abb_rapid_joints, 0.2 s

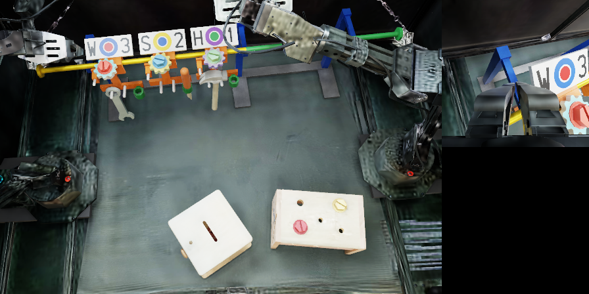R joints -17 12 -29 -48 84 66, 284 -57 377, 79 6 -61, -6 100 1, 18. L joints 79 -40 36 -25 56 7, 254 342 277, 51 -47 -72, -32 -88 35, 0. Camera -309 23 1003, 37 -1 -93, -6 -100 -2
T_ROB_R: MoveAbsJ [-17.2,12.3,-28.6,-47.9,84.0,66.2], vmax, fine, tool0;
T_ROB_R: g_MoveTo 17.8;
T_ROB_L: MoveAbsJ [78.7,-39.8,35.8,-24.7,56.5,7.2], vmax, fine, tool0;
T_ROB_L: g_MoveTo 0.0;

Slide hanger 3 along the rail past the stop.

T_ROB_R: MoveAbsJ [-19.2,14.7,-34.9,-43.6,86.8,62.5], vmax, fine, tool0;
T_ROB_R: g_MoveTo 0.0;
T_ROB_L: MoveAbsJ [78.1,-40.0,36.1,-24.5,56.4,7.1], vmax, fine, tool0;
